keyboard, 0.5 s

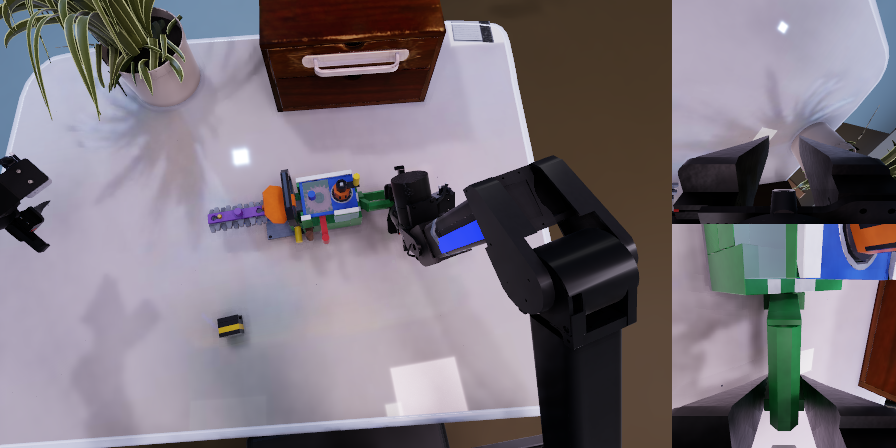R 105 712 284, -10 76 64, -12 -65 75, 28. L -535 577 234, -1 80 60, -64 -47 61, 30. Camera 759, -2 95 30, 100 2 0

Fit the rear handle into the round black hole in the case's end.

R> a1 r2 w3 k16 l3 x13 L> x1
